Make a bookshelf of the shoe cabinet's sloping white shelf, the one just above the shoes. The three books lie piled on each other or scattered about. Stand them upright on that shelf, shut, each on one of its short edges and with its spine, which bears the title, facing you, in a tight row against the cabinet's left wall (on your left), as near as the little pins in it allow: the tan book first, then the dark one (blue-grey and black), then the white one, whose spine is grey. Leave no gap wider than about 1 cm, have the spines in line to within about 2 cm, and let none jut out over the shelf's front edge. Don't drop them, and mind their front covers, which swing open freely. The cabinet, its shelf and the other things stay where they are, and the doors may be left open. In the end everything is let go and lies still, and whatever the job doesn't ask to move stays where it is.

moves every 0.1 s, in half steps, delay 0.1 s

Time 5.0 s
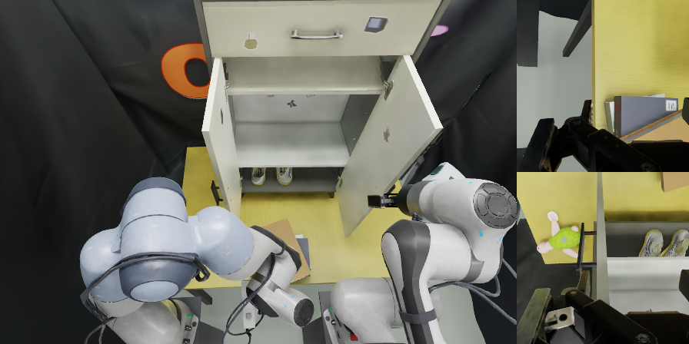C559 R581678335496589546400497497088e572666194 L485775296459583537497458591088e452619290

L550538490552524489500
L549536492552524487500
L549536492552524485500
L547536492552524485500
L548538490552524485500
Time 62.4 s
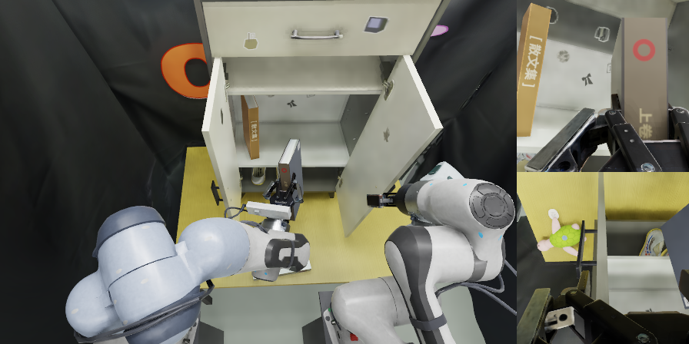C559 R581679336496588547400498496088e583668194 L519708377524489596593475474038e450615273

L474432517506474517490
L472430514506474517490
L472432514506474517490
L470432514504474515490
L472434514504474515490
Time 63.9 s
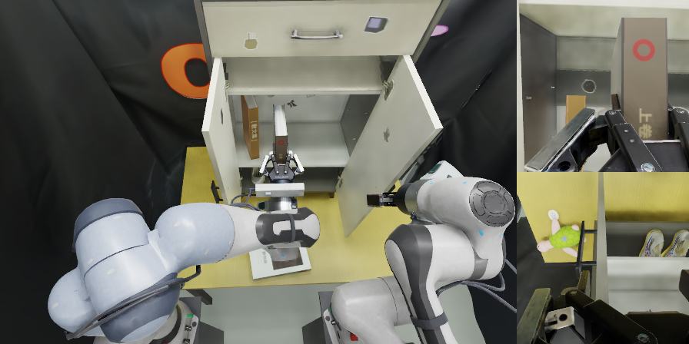C559 R580679336496589546400498496088e583667195 L511682387500476597600495499038e441612276

L497494494496494503490
L497494496496496503490
L498494498
hold
hold
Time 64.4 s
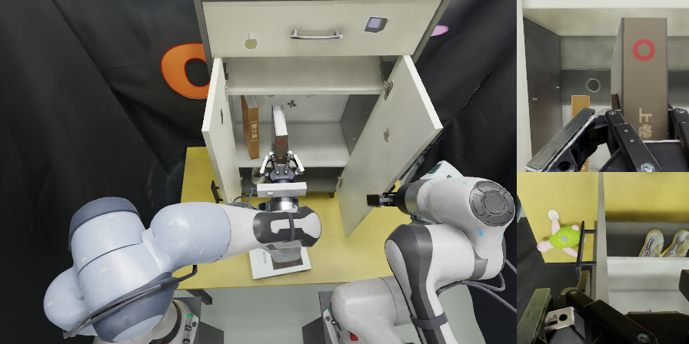C559 R580679336496589546400498496088e583667195 L511681386498478597600497502038e440611276

L498504500
L500506500
L500506500
L499516526
L497526552
L498534576504500501490
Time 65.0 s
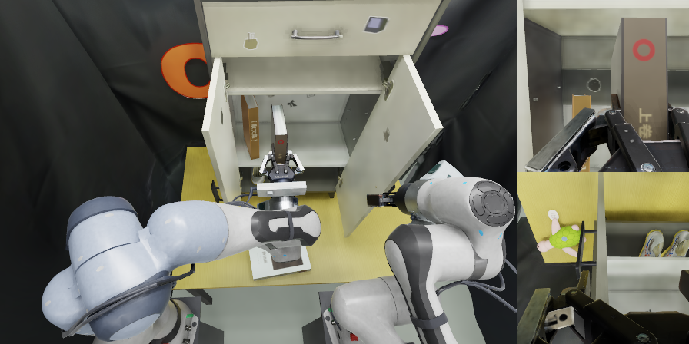C559 R580679336496589546400498496088e583667195 L510681387497479598600497502038e440611276

L502536593506502499490
L511536602510504499490
L521536604512506502490
L527536602512508502490
L529538603512508502490
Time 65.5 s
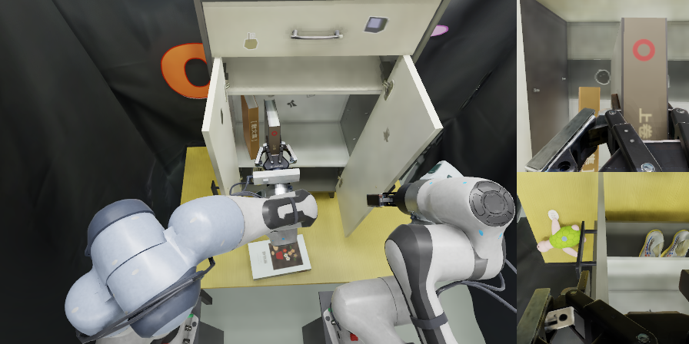C559 R580679336496589546400498496088e583667195 L506688402493480598600497506038e451616277

L527538602510510501490
L523540604510510501490e594568538
L521542604508510503490
L517546605508508501490
L517548605506508501490
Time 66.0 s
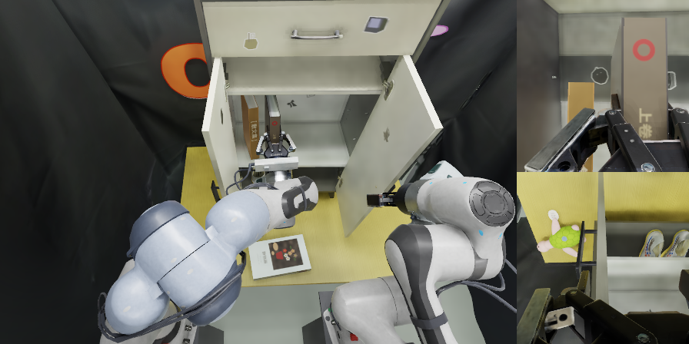C559 R580679336496589546400498496088e583667195 L507692416494476597600498506038e464624280

L517548603506508501490
L518542579504510501490
L517544569504510501490
L516544561502510500490
L515542552502510500490
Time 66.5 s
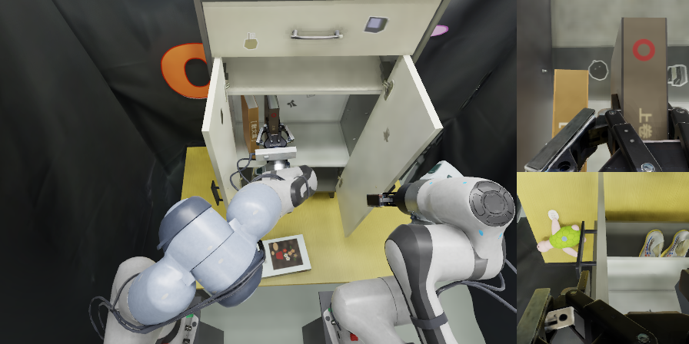C559 R580679336496589546400498496088e583667195 L507697430493474596600498506038e473633287

L513546542502510500490
L510548534500508500490
L507548525500508500490
L505548521500508500490
L504544517500508500490
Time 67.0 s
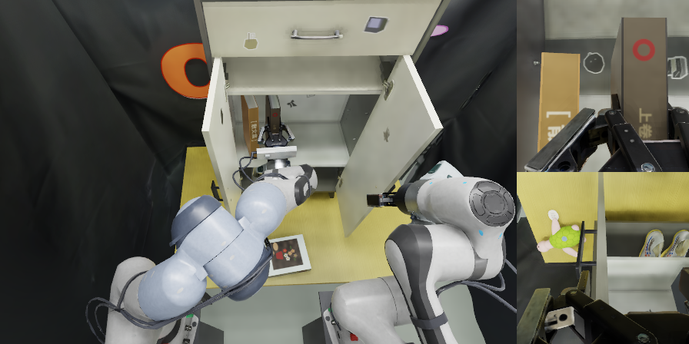C559 R580679336496589546400498496088e583667195 L508701433494473596600499505038e476638290

L502540516500508498490
L500538516500506498490
L498538514500506498490
L498536516
L496532516
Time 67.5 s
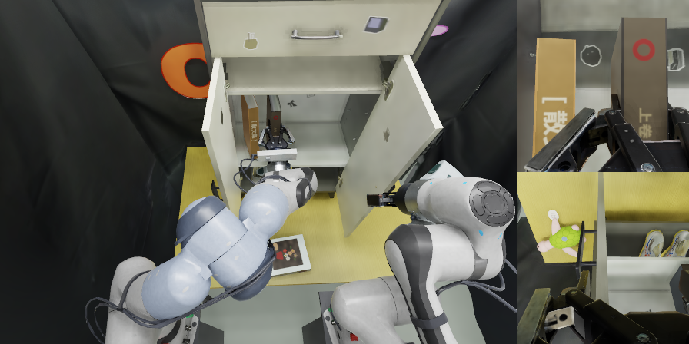C559 R580679336496589546400498496088e583667195 L509705433496474596600499504038e477640290

L496528516
L494524515
L494524515e504514519
L494524515
L496524514
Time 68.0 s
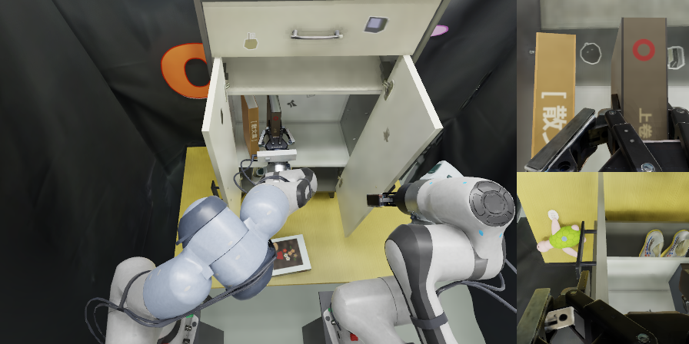C559 R580679336496589546400498496088e583667195 L508706434495473596600498504038e478641291

L499522510
L499522504
L502522500
L501520496
L499520496
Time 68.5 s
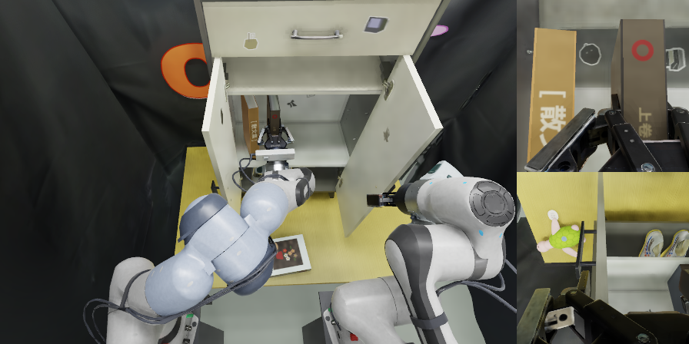C559 R580679336496589546400498496088e583667195 L508706436497471596600498503038e478642293

L499522496
L499522496
L498510498498500500490
L498500500500502498490
L498500500500502498518
L498500500500500500518
L498500500500500500518
L498500498500500500513
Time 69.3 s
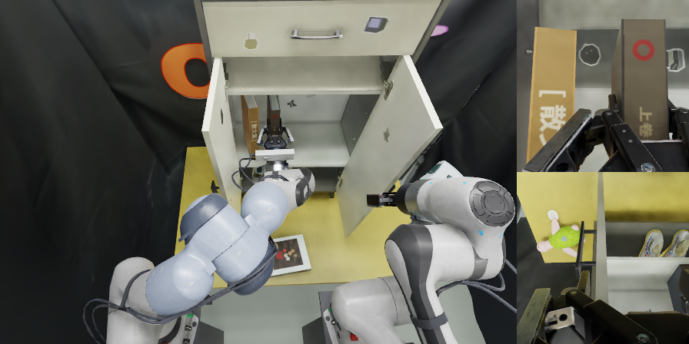C559 R580679336496589546400498496088e583667195 L508706436497470595600498502050e478642293

hold
L500494498
L500494498
L500494498
L498494498
L498496498
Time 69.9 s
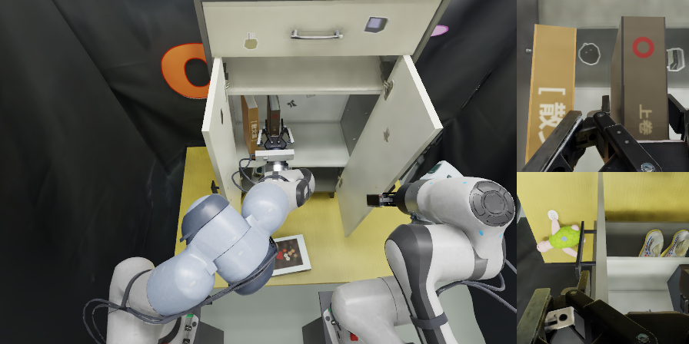C559 R580679336496589546400498496088e583667195 L509706436498470595600497502056e478642292

L498496498
L498494467
L500492437
L500490409
L495492413
L488496404
L483500401494494499500
L478502394492492499500
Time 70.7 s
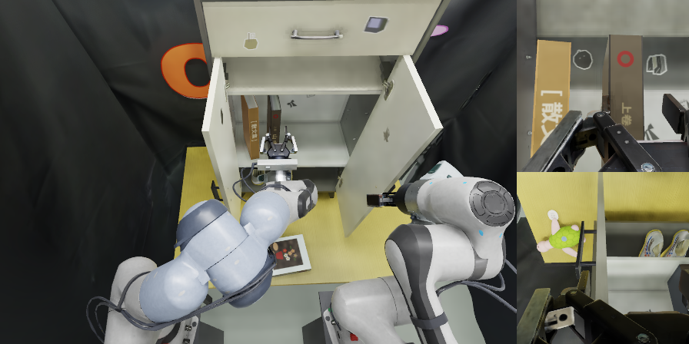C559 R580679336496589546400498496088e583667195 L512705424501469595600498498056e477638287

L477502412492490499500
L477520416486488500500
L478538420480488499500
L478556419476486499500
L480548435478488499500
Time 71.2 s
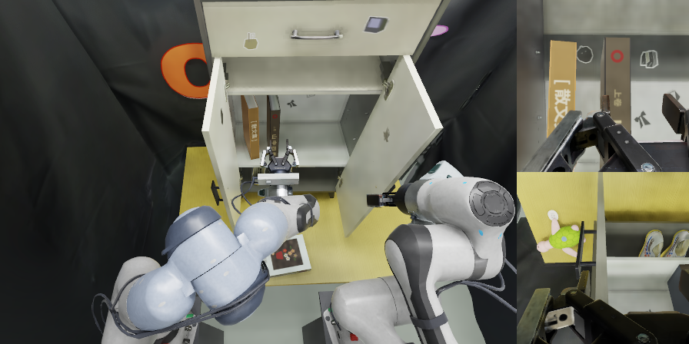C559 R580679336496589546400498496088e583667195 L512709409500475597600497499056e474632281

L483560441474488501500e474474497
L484570450469488502500e475478503
L484584452464486501500
L483566463470486500500
L482568469468486500500
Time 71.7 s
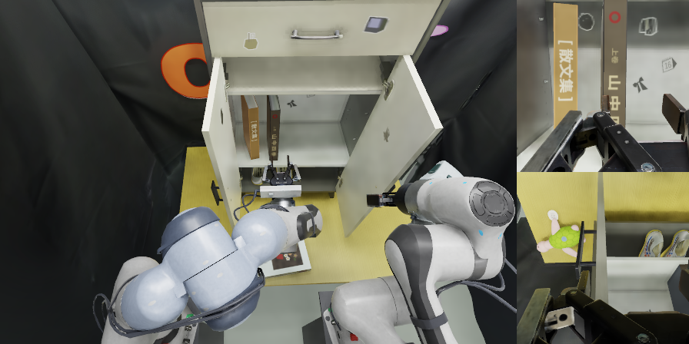C559 R580679336496589546400498496088e583667195 L513722400498490600600497501056e472631280

L484578472464486499500
L484590470460486501500
L488594472460486501507
L493596475460486501507
L497596477460486501507
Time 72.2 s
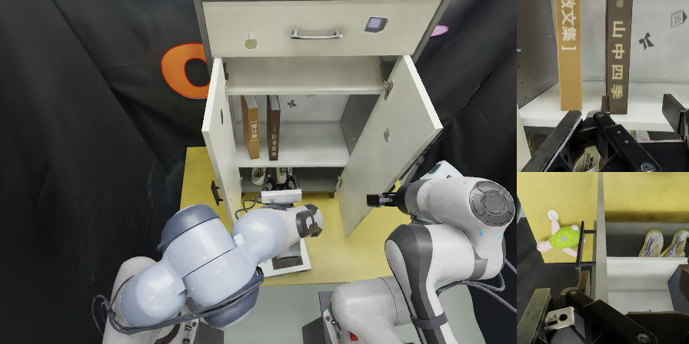C559 R580679336496589546400498496088e583667195 L512736396495509599600497505060e472631281

L498600482460486501507
L500604484460486501506
L502606486462488501506
L504612484462488501507
L506614483461488503507e520536547
